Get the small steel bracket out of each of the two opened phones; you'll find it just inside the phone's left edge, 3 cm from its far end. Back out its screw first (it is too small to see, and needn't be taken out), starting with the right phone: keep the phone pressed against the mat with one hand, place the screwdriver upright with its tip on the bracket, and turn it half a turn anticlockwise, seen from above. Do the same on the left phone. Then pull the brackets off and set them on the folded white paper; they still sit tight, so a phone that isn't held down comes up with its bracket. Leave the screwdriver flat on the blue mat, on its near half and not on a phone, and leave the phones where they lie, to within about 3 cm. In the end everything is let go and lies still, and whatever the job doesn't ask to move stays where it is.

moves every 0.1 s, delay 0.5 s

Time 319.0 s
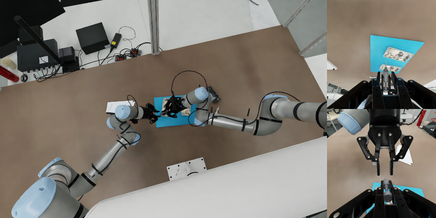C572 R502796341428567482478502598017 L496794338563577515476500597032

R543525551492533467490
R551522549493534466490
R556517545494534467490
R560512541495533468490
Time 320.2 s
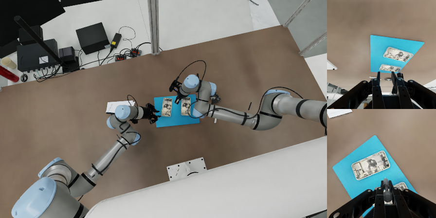C572 R530812370485599500552508585017 L496794338563577515476500597032

R501498501
R499498501
R499498500
hold
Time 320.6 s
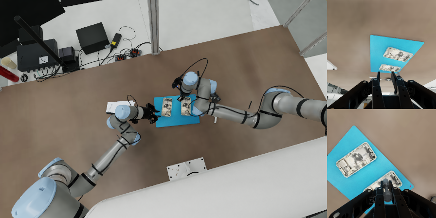C572 R539811373499600500564501576017 L496794338563577515476500597032

hold
hold
hold
hold
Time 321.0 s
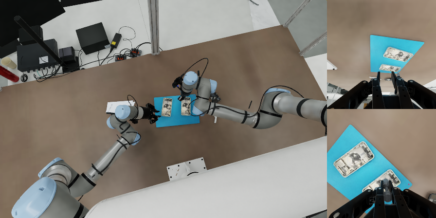C572 R540811374500600500566500575017 L496793338563576515476500597032

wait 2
L506505504500499501500
L523519514499494501500
L548537527499488502500
L577555538498481502500
L602568543498476503500
L586555534499480502500
L597555529499479502500
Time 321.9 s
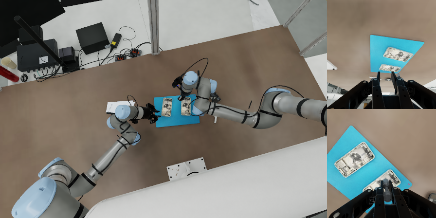C572 R540811374500600500566500575017 L496794339562577516476500597032

L599551521500479501500
L599546515500479501500
L584536510501482501500
L559524505501487500500
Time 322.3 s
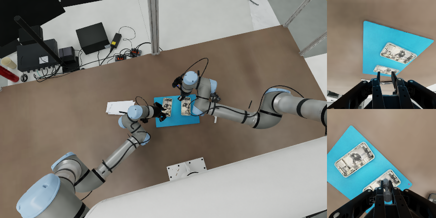C572 R540811374500600500566500575017 L512805346558578523463501593032

L536513502500492500500
L519507501500496500500
L509503500
L504501500
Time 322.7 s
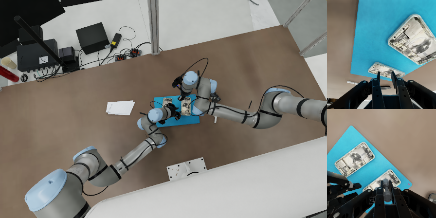C572 R540811374500600500566500575017 L535818352552579532447501585032

hold
hold
hold
hold
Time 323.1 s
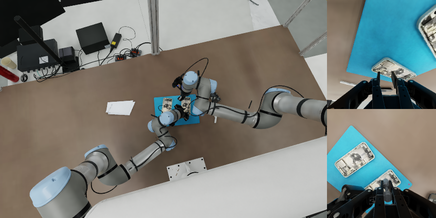C572 R540811374500600500566500575017 L546823353549579537440500580032

hold
R500502501 L500501501500500500468
R500504501 L500502501500500500468
R500505501 L500504501500500500468
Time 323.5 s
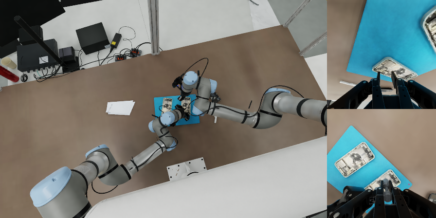C572 R540811374500600500566500575017 L547823353549579537440500580032

R500505501 L501504502
R499505501 L501504502500500500480
R499505500 L501504501500500500493
R499505500 L501503501
R498504499 L501503501
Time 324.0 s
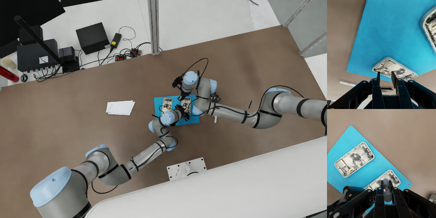C572 R540811374500600500566500575017 L547823353549579537440500580026

R498504499 L501503500
R498504498 L500503500
R498503498 L500503499
R498503498 L500502499
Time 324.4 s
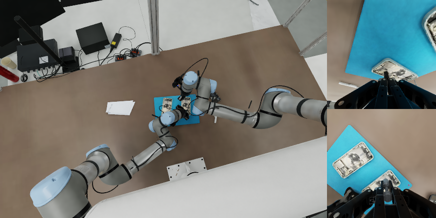C572 R540812375500600500566500575017 L547824353549579537440500580000

R498502498 L500502499
R498501498 L499502499
R498501498
R498502498
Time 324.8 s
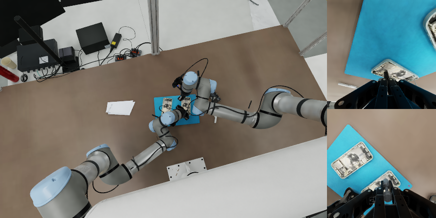C572 R540813375500600500566500575017 L547825353549579537440500580000

R499502499
R499502499
hold
hold
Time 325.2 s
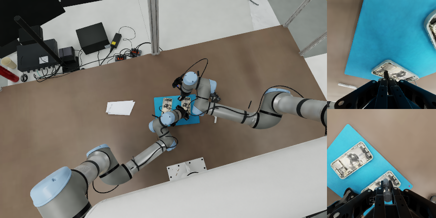C572 R540814375500600500566500575017 L547825353549579537440500580000

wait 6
R500501499500483499490
R500501499500466499490
R500501499500451499490
R500501499500440500490
R500501499500435500490
R500502499500433500490
R500502499500432500490
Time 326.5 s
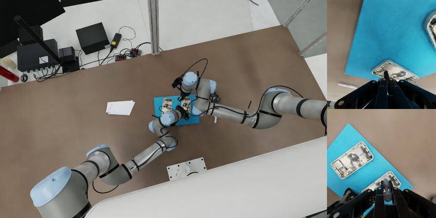C572 R540814375500600500563500577017 L547825353549579537440500580000

R500502499500431500490
R500502499500431499490
R500501498500431499490
R500501498500431499490
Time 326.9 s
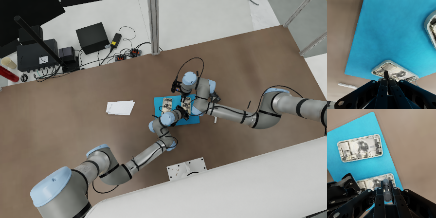C572 R539814375500600500522500597017 L547825353549579537440500580000

R500501498500431499490
R500501498500430499490
R501501498499430499490
R501501498499430500490
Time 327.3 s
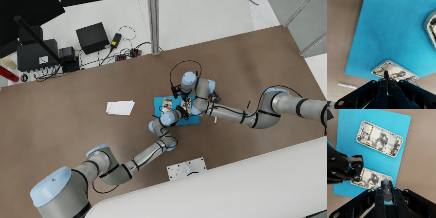C572 R539814375499600500473500596017 L547825353549579537440500580000

R501501498500431500490
R501501498500431500490
R501501498500431500490
R501501498500430500490
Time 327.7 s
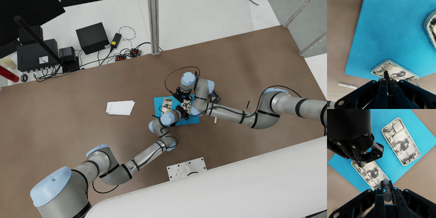C572 R539814374500600500420500560017 L547825353549579537440500580000

R501501498500430500490
R502501498500430499490
R502501498500431499490
R502501498500431499490
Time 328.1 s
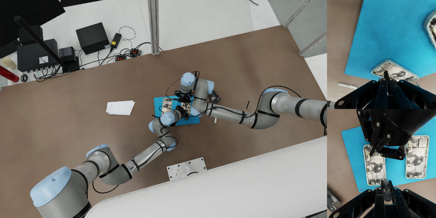C572 R539814374500600500400500506017 L547825353549579537440500580000

R502501498500431500490
R502502499500447500490
R502502499500464500490
R501502499500479500490
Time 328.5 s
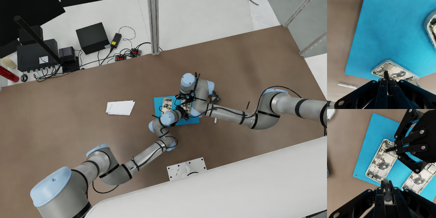C572 R539814374500600500414500450017 L547825353549579537440500580000

R501501499500490500490
R502501499500495500490
R502501499
R502501499
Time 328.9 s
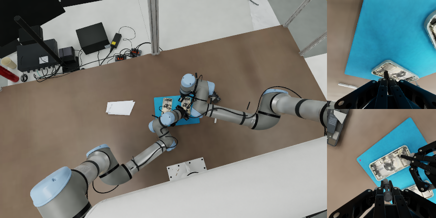C572 R539814374500600500452500412017 L547825353549579537440500580000

R502501499
R502502499
R500496499500503499490
R499490499500507499490
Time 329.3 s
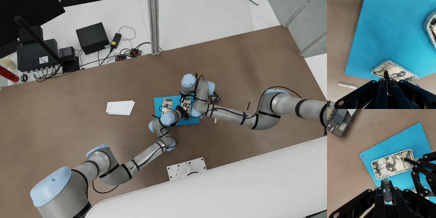C572 R539814374500600500463500407017 L547825353549579537440500580000

R499488499499508499490
R495488499500515500490 L499499500
R492490500500521500490 L499497500
R490493501500527500490 L499495500
R489495501500531500490 L499493500
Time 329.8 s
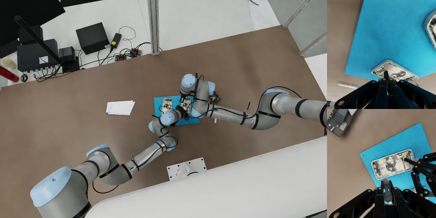C572 R539814374500600500464500407017 L547825353549579537440500580000

R489497501500533500490 L499490500
R489498501500534500490 L498488501
R488498501500535500490 L495488501
R488498500500535500490 L491490502
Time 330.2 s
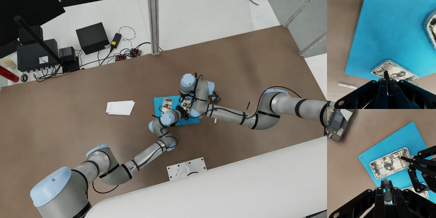C572 R538812373500600500453500412017 L547825353549579537440500580000

R488499500500535500490 L487492502
R488499500500535500490 L485494502
R488499499500535500490 L484495502
R487499499500535500490 L483496502
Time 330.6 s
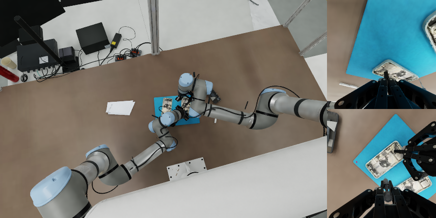C572 R536811373500600500432500427017 L547824352549579536440500580000

R487499498500535500490 L482496502
R487499499500535500490 L481496502
R487499499500535500490 L481496502
R487500499500534501490 L481496502
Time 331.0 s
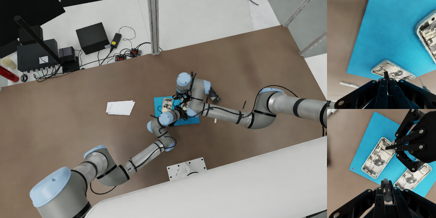C572 R533811374500600500413500450017 L544823352549579536440500580000

R487500499500534501490 L481496501
R487500498500534501490 L481496501
R487499498500535500490 L481496501
R487499498499535500490 L481496502
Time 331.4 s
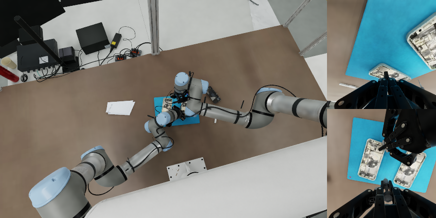C572 R530811374501600500404501474017 L540823352549579536440500580000

R487499499499535500490 L481496502
R487499499499535500490 L481496502
R487499499500535500490 L481496502
R487499499500535500490 L481496502
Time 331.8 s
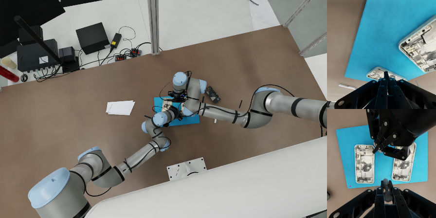C572 R527811374500600500400500506017 L535823352549579536440500580000

R487500499500535500490 L481496501
R487500499500534500490 L481496501
R487500499500534501490 L481496501
R487500499500534501490 L481496502
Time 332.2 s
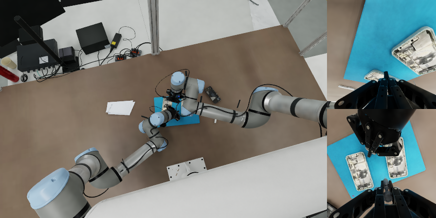C572 R524811373500600500406500534017 L530824352549579536440500580000

R487500498500535501490 L481496502
R487500498500535501490 L481496502
R487500498499535501490 L481496502
R486500499499535501490 L482496502
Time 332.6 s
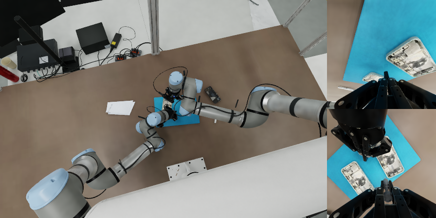C572 R521811373500600500420500560017 L526824351549579536440500580000

R486500499499535500490 L483496501
R486500499500534500490 L484496501
R487500499500534500490 L485496501
R487500499500534500490 L485496502
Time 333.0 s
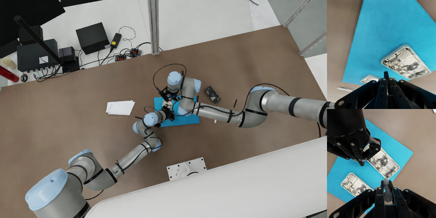C572 R518811373500600500441500580017 L521824351549579536440500580000

R487500499500535501490 L486495502
R487500499500535501490 L487495502
R490500499500527501490 L491495502
R490500499500525500490 L492496502
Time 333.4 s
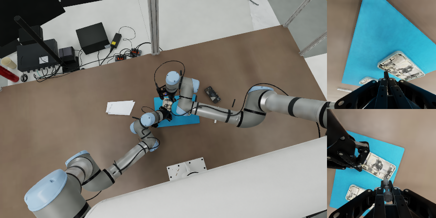C572 R515811373499600500466500594017 L517824351549579536440500580000

R491500499500524500490 L493496502
R492500499500521500490 L494496503
R492500499500521500490 L495496503
R492500499500521501490 L495496503
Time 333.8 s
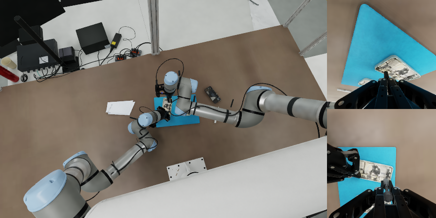C572 R512811373499600500495500600017 L513824351549579536440500580000

R492500499500521501490 L496495503
R493500499500517501490 L497495502
R493500499500516500490 L498495502
R494500499500515500490 L499495502
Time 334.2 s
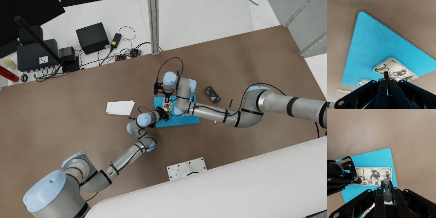C572 R510811373499600501515500599017 L511824351549579536440500580000

R494500499500514500490 L500496503
R494500499500514500490 L500496503
R495500499500513500490 L500496503
R495500500500512500490 L501497502
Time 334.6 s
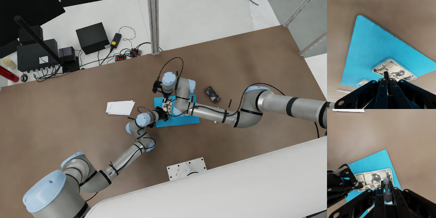C572 R508811373499600501531500595017 L510824351549579536440500580000

R495499500500512500490 L501497502
R495499500500512501490 L501498501
R495499499500512501490
R495500499500512501490
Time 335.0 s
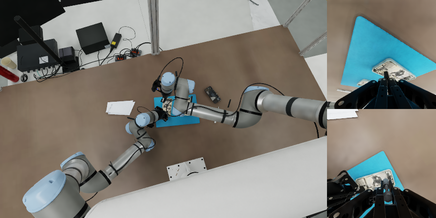C572 R507811373499600501542500591017 L510824351549579536440500580000

R495500499500510500490
R495500499499510500490
R495500499499510500490
R496500499500511500490
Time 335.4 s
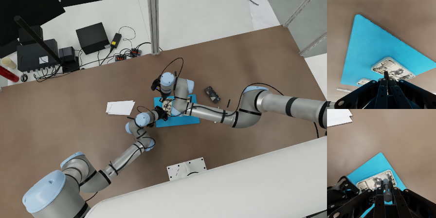C572 R506811373499600501551500586017 L510823351549579537440500580000

R496500499500508500490
R497499499500506500490
R498499500500503500490
hold
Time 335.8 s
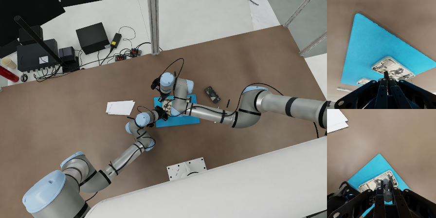C572 R505811373499600501559500581017 L510823351549579537440500580000

hold
hold
hold
R500501499 L501503500
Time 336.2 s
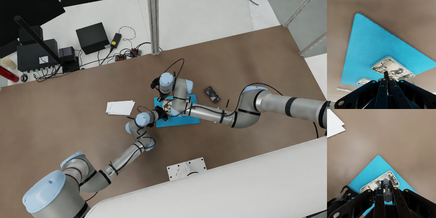C572 R504811373499600501565500576017 L510823351549579537440500580000

R500502499 L501504500
R500504499 L501505500
R500504499 L502505500
R500505499 L503504501
R500504499 L502504501
R500504499 L502504501
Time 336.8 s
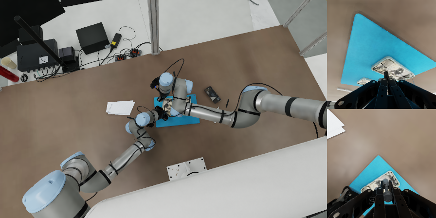C572 R504811373499600501565500576017 L510823351549579537440500580000

R500504500 L502503501
R500504500 L501503500
R500504500 L501503500
R500503500 L500503499
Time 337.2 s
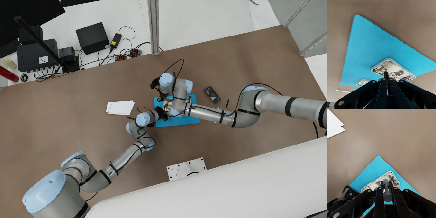C572 R504812373499600501566500576017 L510824351549579537440500580000

R500503499 L500503499
R500502499 L500503499
L500503499
R500502500 L500502499
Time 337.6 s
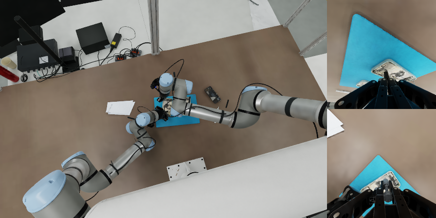C572 R504813373499600501566500576017 L510825351549579537440500580000

R500502500 L500502499
R500503500 L500502499
R500503500 L500502499
L500502499
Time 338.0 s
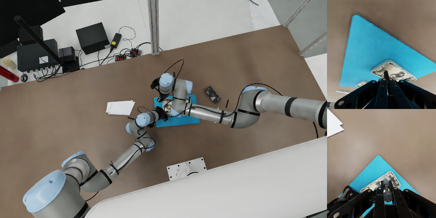C572 R504813373499600501566500576017 L510825351549579537440500580000

L500502499
L500502499
L500502499
L500502499
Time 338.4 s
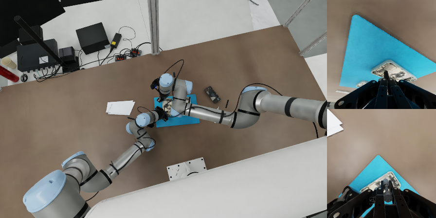C572 R504814373499600501565500576017 L510825351549579537440500580000

L500502499
L500502499
L500502499
R501500499501484499490 L500502499
R501500499501467499490 L500502499
R501500499501451499490 L500502499
R501501499500441499490 L500502499
R501501500500435500490 L500502499
R501501500499433500490 L500502499
R501501500499432500490 L500502499
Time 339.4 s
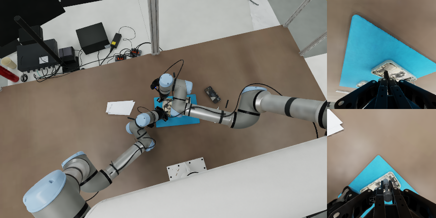C572 R504814373499600501563500578017 L510825351549579537440500580000

R501501500499431500490 L500502499
R501500500500431500490 L500502499
R502500500500431500490 L500502499
R502500500500431500490 L500502499
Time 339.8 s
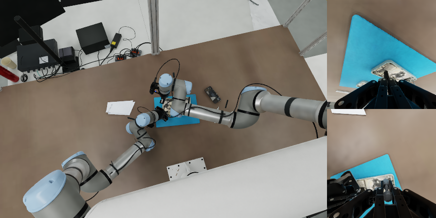C572 R504814373499600502522499598017 L510825351549579537440500580000

R502500501500431500490 L500502499
R502501501500431499490 L500502499
R502500501500431499490 L500502499
R502500501500431499490 L500502499
